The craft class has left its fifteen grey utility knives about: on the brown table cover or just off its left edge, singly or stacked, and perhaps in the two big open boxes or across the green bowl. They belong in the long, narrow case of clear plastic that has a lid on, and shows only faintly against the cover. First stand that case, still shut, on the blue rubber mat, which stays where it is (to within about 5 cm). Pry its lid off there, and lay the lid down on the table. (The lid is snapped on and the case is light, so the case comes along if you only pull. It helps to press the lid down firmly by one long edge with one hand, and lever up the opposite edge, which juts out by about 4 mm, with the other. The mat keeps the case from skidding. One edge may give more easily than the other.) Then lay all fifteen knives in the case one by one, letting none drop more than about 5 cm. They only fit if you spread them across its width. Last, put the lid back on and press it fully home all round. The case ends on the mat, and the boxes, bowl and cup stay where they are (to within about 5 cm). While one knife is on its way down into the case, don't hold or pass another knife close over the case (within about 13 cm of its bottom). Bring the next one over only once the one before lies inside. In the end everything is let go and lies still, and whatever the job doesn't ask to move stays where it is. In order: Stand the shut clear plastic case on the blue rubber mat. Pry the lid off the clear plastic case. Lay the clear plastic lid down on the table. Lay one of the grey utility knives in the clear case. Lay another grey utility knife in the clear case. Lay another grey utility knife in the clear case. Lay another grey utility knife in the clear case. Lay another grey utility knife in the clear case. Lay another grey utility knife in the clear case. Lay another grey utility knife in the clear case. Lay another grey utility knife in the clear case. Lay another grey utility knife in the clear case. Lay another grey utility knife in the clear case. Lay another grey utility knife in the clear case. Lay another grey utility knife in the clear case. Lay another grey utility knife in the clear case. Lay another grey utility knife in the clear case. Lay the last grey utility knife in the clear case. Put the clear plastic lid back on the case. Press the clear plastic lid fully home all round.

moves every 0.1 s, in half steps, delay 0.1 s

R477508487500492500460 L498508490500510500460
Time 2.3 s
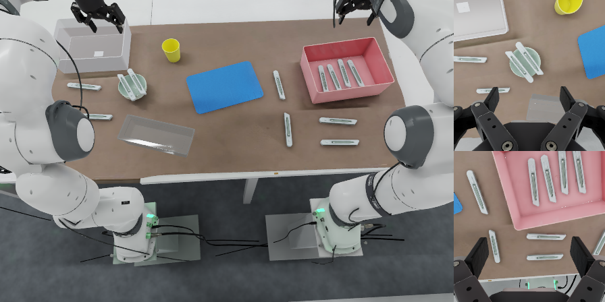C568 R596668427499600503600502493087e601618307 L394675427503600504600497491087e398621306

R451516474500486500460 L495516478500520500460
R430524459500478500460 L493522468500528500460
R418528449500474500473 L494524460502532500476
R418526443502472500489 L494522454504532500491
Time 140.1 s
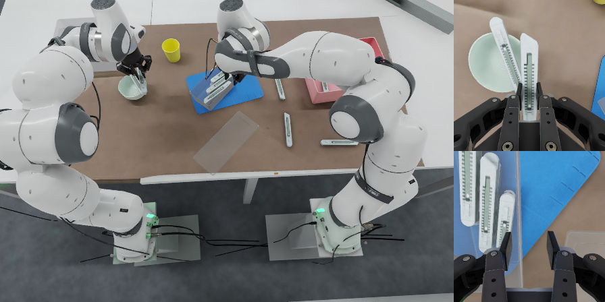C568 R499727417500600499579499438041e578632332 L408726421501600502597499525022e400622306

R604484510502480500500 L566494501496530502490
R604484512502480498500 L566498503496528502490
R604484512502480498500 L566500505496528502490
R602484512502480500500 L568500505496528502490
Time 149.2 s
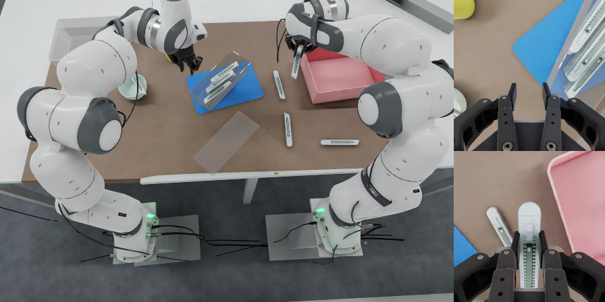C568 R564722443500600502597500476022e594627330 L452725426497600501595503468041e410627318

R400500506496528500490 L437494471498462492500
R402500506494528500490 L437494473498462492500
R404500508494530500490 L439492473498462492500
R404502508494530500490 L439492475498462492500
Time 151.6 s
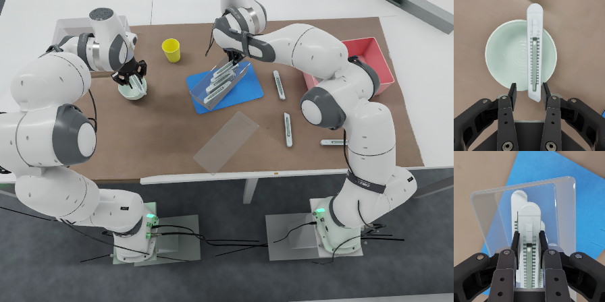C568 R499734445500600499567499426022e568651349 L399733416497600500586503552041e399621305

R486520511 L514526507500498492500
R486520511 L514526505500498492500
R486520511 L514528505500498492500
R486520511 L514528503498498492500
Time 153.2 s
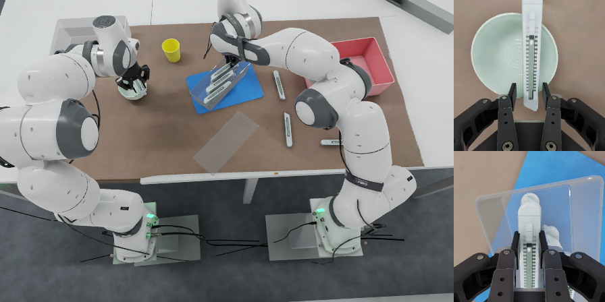C568 R497741448500600500566500425022e566655351 L401740416500600500585500553041e399622308

R502498496 L502496504
R502498496 L502496504
R502498494 L502498502
R502498496
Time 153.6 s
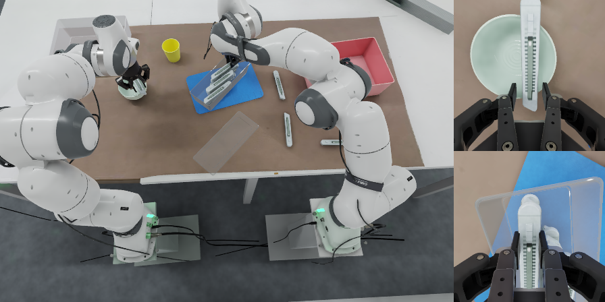C568 R497740448501600500566500424022e566655351 L401739417500600500585500553041e399622309

R502498496
hold
hold
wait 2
R500498498500500502519 L498498498500500500460
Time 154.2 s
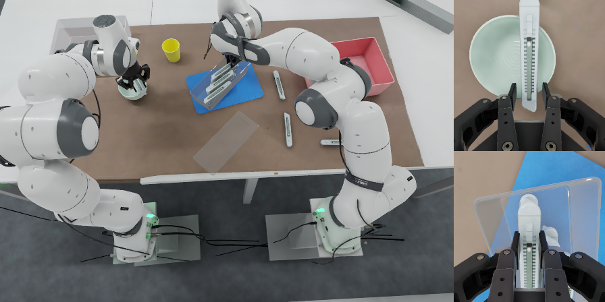C568 R497741448501600500566499424022e566655351 L401740417500600500585500553041e399622309

R500498498500500502519 L498498498500500500460
R500498498500500502519 L500498498500500500461
R500498498500500502513 L500498498500500500477
L500498498500500500478
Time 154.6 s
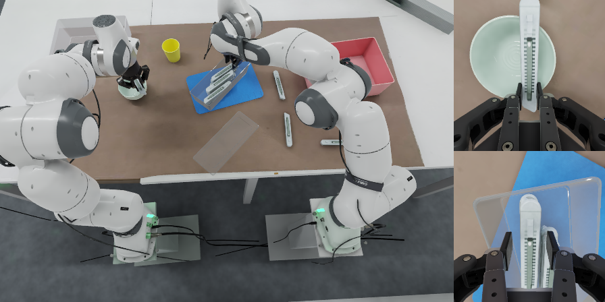C568 R497740448501600500566499424041e566655351 L401739417500600500585500553022e399622309

L500498498500500500478
hold
hold
R500502496
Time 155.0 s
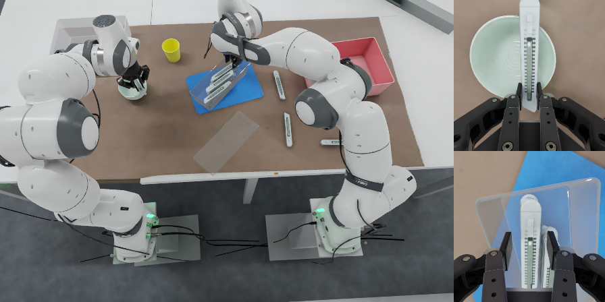C568 R497740448501600500565500424041e566655351 L401739417500600500585500553022e399622309

R500502496
R500502496
R506460492 L500472498
R512416489 L500444498
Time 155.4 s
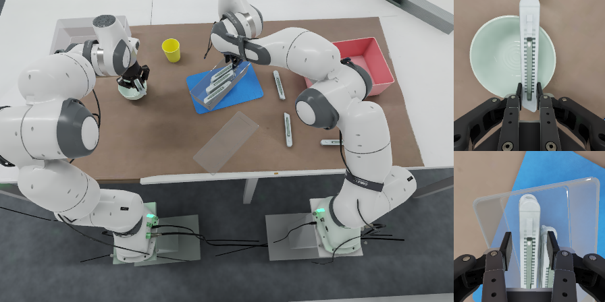C568 R497740448500600500565500424041e566654351 L401739417500600500585500553022e399622309

R533414471498504502500 L510426498
R554428450496508504500 L518416495
R571462433494512506500 L528434493502508500490
R581490423494516508500 L534454491502514500490
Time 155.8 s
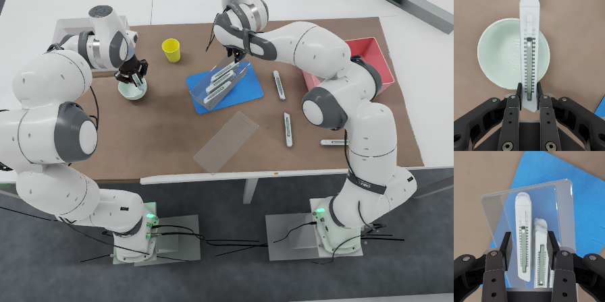C568 R501729446499600501564501423041e570648347 L402730417500600499585500552022e399621306

R581504423494516508500 L538476492502522500490
R581508421496518508500 L540486492500528500490
R579506423496518508500 L544492494500530502490
R577504425498518508500 L546492494500530500490
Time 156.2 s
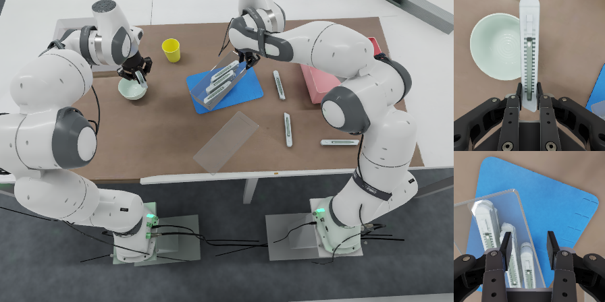C568 R513729436496600498559501419041e578636338 L408726416501600500591500542022e400621303

R577500427498518508500 L550492494500530500490
R577498431498518510500 L550492494500530500490
R577496433498518510500 L552494494502530500490
R577496435500518510500 L554494494502530500490
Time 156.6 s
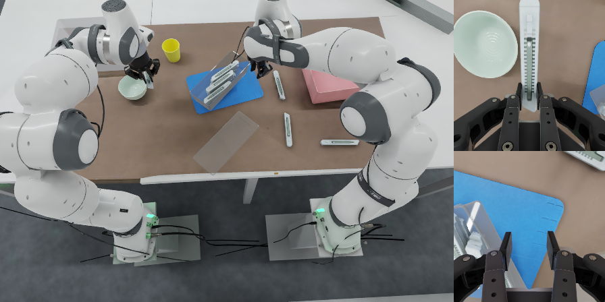C568 R524730426493600497552501415041e585628328 L415726416500600499596500528022e401621303

R577496437500516510500 L554496494502532500490
R577496439500514510500 L554496496502532500490
R575494441500514510500 L554496496502530500490
R574492443499512512500 L554496498502530500490
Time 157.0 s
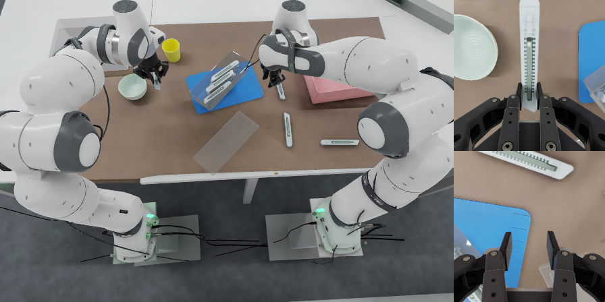C568 R536731416490599496544500410041e590622318 L424725415500600499599500512022e402621303

R572490445501512512500 L554496498500530500490
R572490445501512512500 L554498500500530500490
R572488445501512512500 L554498500500530500490
R570488445501512512500 L554500502500530500490
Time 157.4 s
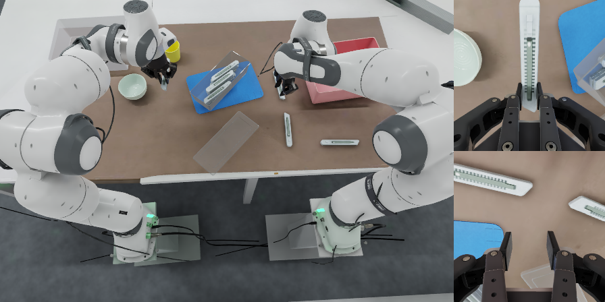C568 R547732406487599495537500407041e595619307 L432724413500600500600500496022e403621303

R570486447501512514500 L554504502500530500490
R570486447501512514500 L556504504500530500490
R570486449503512514500 L556506504500530502490
R568486449503512512500 L556504504500530502490
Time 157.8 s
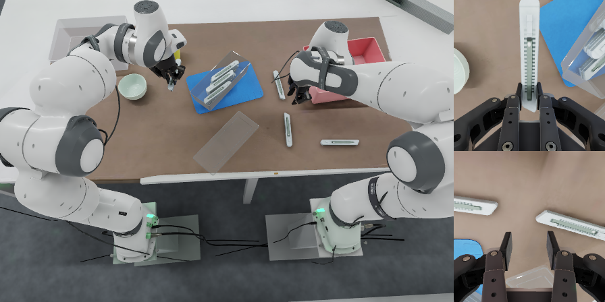C568 R559733397484598494530499405041e600617296 L440724412501600500598499481022e405621303

R566484449503512512500 L556504504500530502490
R566482451503512514500 L554504506500532502490
R566482451503512514500 L554504506500532502490
R566482451503512514500 L554504506500532502490
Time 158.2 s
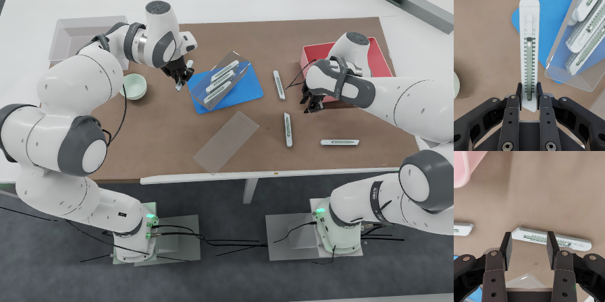C568 R571734388481598495523499403041e603617285 L448724412501600500594499465022e406621305

R564480449503512514500 L554504506500530502490
R564480447501512514500 L554504506500530502490
R564478445501510516500 L552506508500530502490
R566476445501510514500 L552506508500532502490
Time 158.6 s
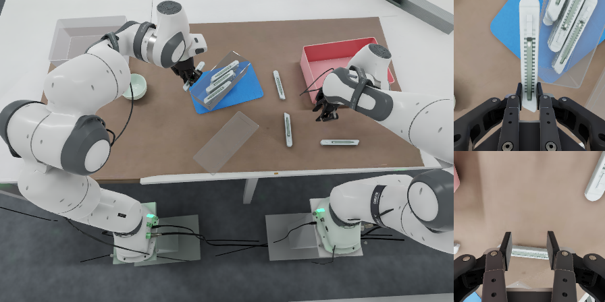C568 R582735379477597496515499401041e606619274 L456723411501600500587499451022e408622306

R568476445503510514500 L552506508500532502490
R570476445503510512500 L550506508502532504490
R572478445503510512500 L546508510502532504490
R574478443502510510500 L542510510502532504490
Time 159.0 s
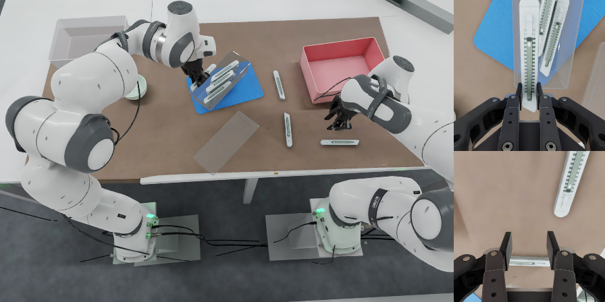C568 R592736370472596497507499400041e606622264 L465723410502600499578498438022e410623308

R574484445502510510500 L536512511502530504490
R574490447502512510500 L532516511502528504490
R562506461504506508500 L529526513502520506490
R549520470504502506500 L529536513504512506490
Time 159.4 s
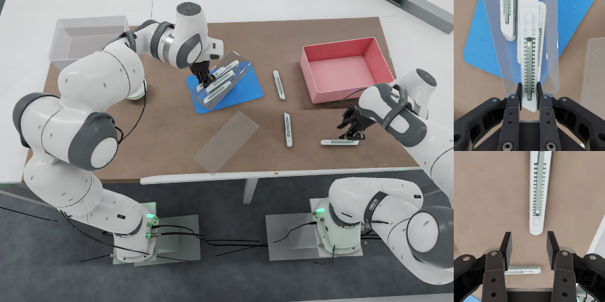C568 R602737361468595498499498400041e604626255 L471724409503600498569497427022e411624311

R529532485504498504500 L519546515504508506490
R520538501506496502500 L511548516506504504490
R516530511506496500500 L505540520506502504490
R515528513 L501538518508502504490
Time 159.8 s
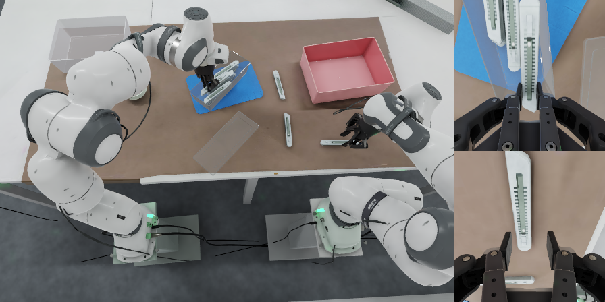C568 R605744357466594499497498400041e603627253 L474730408502600496566496425022e413625313

R515524517 L499536514508502504490
R515516519 L499528514508502504490
R515514521 L500530510508500504490
R513510523 L500528510510500504490
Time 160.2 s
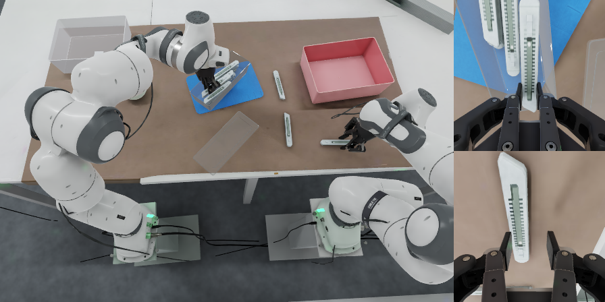C568 R606748356467594500497499400041e603626255 L475733409502600496566496425022e414626315

R511510522 L500530508510500504490
R509510522e510478548 L500530508510500504490
R507510522e510480548 L500530508508500504490
R505510524 L500530508508500504490
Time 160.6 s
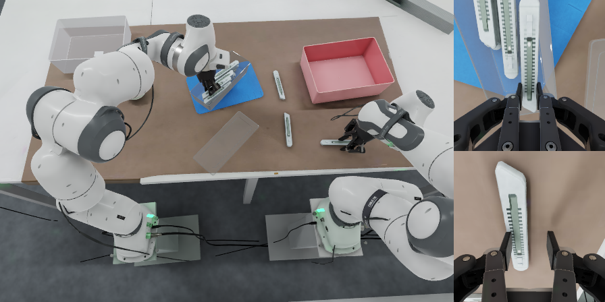C568 R606751356467594500498499400041e604625257 L475736408502600496565496424022e414627316

R505510520 L500526508508498504490
R505510518 L500522510510498502490
R505510516 L499516512510498502490
R503510514 L497512512510498504490
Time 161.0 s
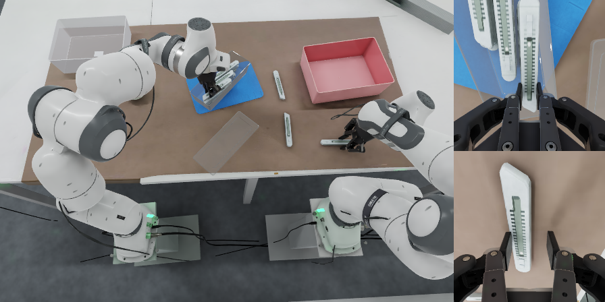C568 R607751357467594501498501400041e604624258 L475738408502600496565496424022e414627317

R503510514 L498510510508498504490
R503510514 L498510510508498504490
R503510512 L500510508506498502490
R504508510 L498508506
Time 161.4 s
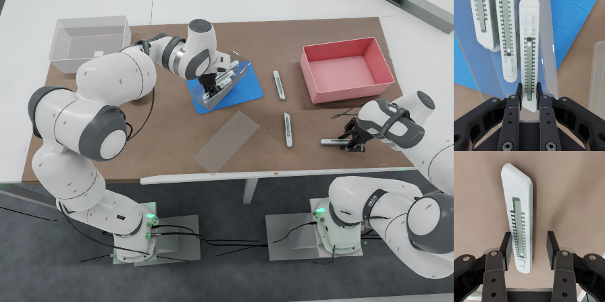C568 R607751357467594502498502400041e604624259 L475739408501600498565498424022e414627317

R504508510 L498504504
R504508510 L496502504
R504508510 L498500502
R504508510 L498498502
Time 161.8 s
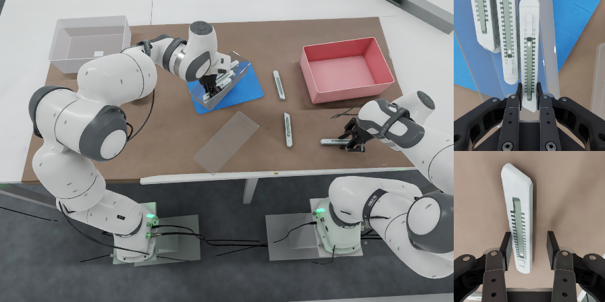C568 R607751357467594502498502400041e604624259 L475740409500600500566500425022e414627317

R504508510
R504508510
R504508510
R504508510
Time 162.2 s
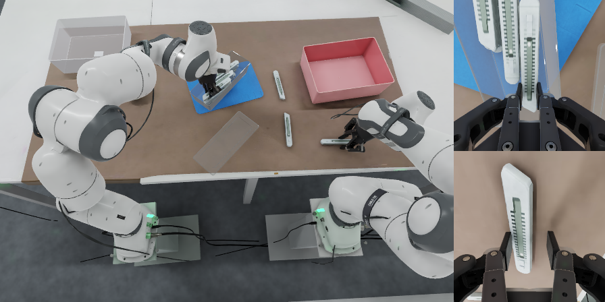C568 R607751357467594502498502400041e604624259 L475740409500600500566500425022e414627317

R504508510
R503510512492498502500
R503512514490498502500
R505514516488498501500
R505516516486498501500
R505510520490498502500
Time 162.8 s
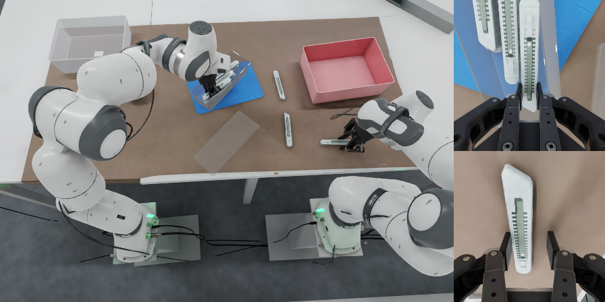C568 R607753357466594500498499400041e604623261 L475740409500600500566500425022e414627317

R505498526494498502500
R500500500500500500500
hold
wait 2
R500498500500500500460 L500500500500502500519
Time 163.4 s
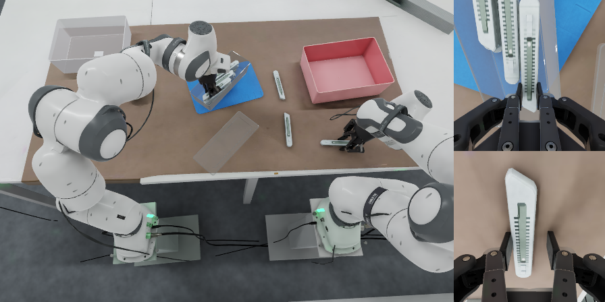C568 R607753357467594499498498400041e605623263 L475740409500600500566500425022e414627317

R500494498500500500460 L500500500500502500519
R494450504500500500460 L500474500500502500519
R484406503498500500475 L500450500500502500510
R465396519500496500478 L497436488
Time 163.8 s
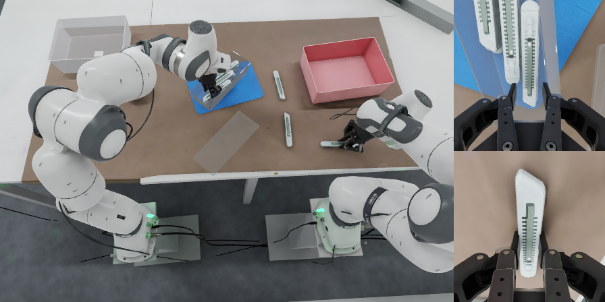C568 R606752356466594498499498400023e604623262 L475739410501600500566500425041e414627316

R452394540504492498478 L493430474
R438418549504490500478 L490444456498500502500
R422440555502488502490 L488458445
R411454558498488504490 L487476435496496500500
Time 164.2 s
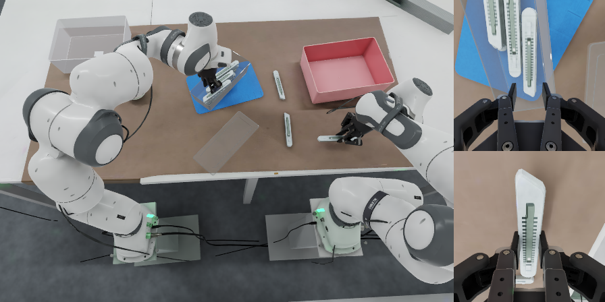C568 R600742360468595498504499400023e603626256 L475730409500600501565501424041e413625313

R409460562498488504490 L485490429496494498500
R411466568496488502490 L485498425496492498500
R413472572496488502490e502464594 L487500423496492498500
R413476576496488502490 L491500424496492496500
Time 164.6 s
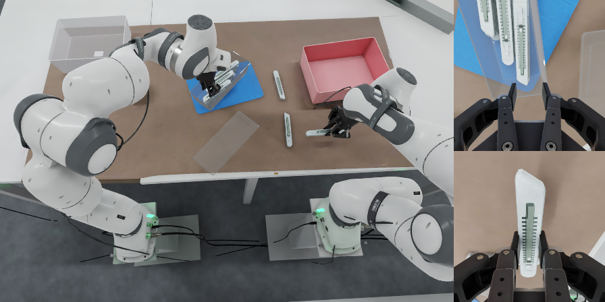C568 R588738365467594496512500401023e606624260 L474728402498600501566502425041e412623307

R413476578496490502490 L493500426498492496500
R411478578496488502490 L493500428498492494500
R409476578496488502490 L493500428498492494500
R405476578496488502490 L495502428500494494500
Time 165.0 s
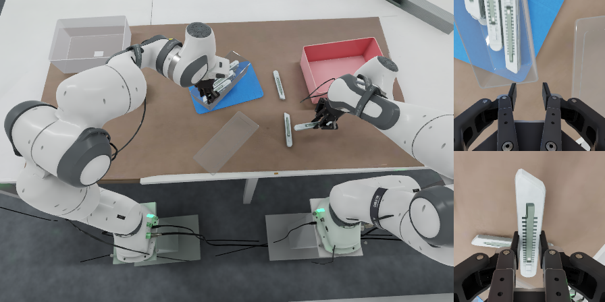C568 R576737372468595494519500402023e606620270 L472728395497600500567502426041e410621302

R403476580496490502490 L495502428500494494500
R403476580498490502490 L497502428500492494500
R401476580498490504490 L497502428500492494500
R401476578498490504490 L497502430500492494500
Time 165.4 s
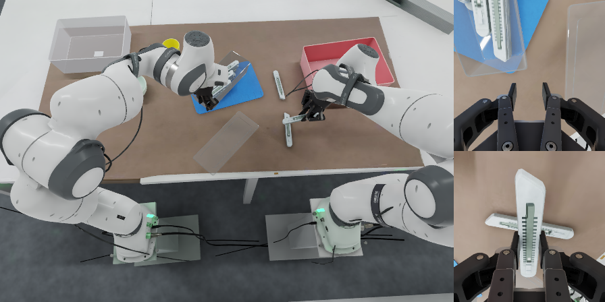C568 R565735379469595491526499404023e604618281 L471729387497600500568502427041e409620296

R401476578498490504490 L495502430500492494500
R399478578498490504490 L495502430500492494500
R397478578496490504490 L495502430500492492500
R397478578496490504490 L495502428500492492500
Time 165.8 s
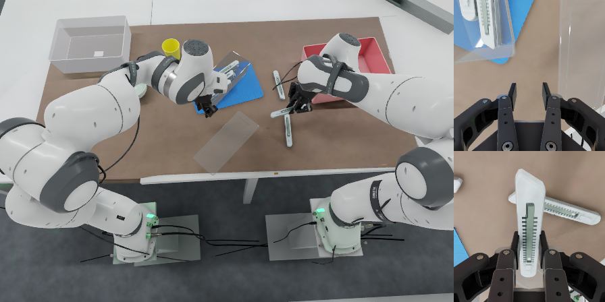C568 R553734387469595489533500406023e601617291 L471729380497600500569502428041e407619290

R397478578496488504490 L495502428500492494500
R397478574496488504490 L495502428500492494500
R397476572494488502490 L497502430500494494500
R397476570494488502490 L497504430500494494500
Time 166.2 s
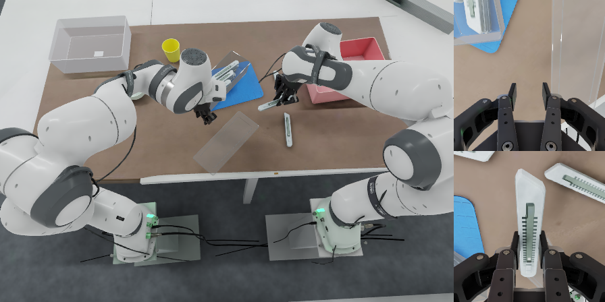C568 R541732395470595488540501408023e597618301 L470730372497600500570502429041e405619284

R399476570494488502490 L495504430502492494500
R403478570494488500490 L495504430502492492500
R407478570494488498490 L495504430502492492500
R409478572496486498490 L495504430500492492500
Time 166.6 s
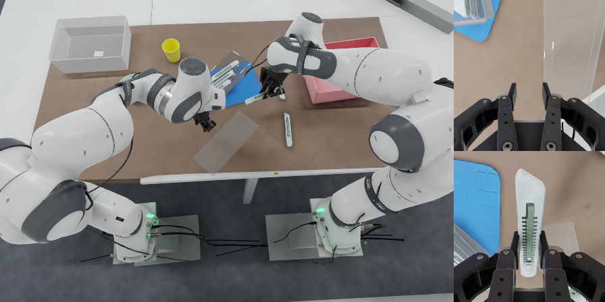C568 R527730402469594485546502411023e592620311 L469731365497600500571502430041e403619278

R409480572496486496490 L495502432500492494500
R409480572496486496490 L495504432500492494500
R409482572496486496490 L495504432500492494500
R409482572496486496490 L493504430500492494500
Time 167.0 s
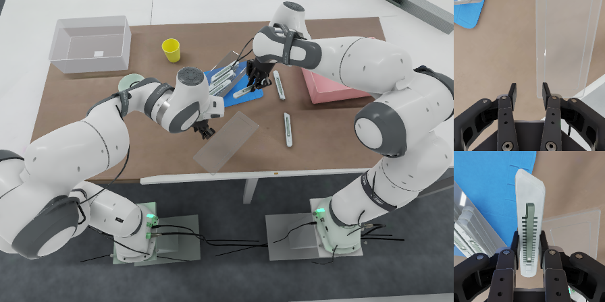C568 R515728409469594483552502415023e587624321 L468731358497600500572502431041e401620272

R411482574496488496490 L493502428500494494500
R411482574498488496490 L491502428500494494500
R411482574498488496490 L491502428500492494500
R411486572498486494490 L491502428500492494500
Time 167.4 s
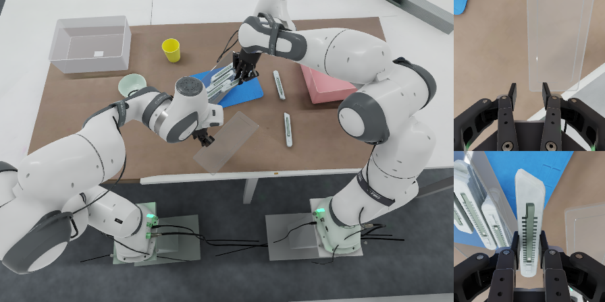C568 R503727417470593481558502419023e582630331 L467732351497600500573502432041e398621266

R411490572498484494490 L489502427500492494500
R421502569498488494490 L489502425500492494500
R429514563498492496490 L489502425498492494500
R452530550498496494490 L487502425498494496500
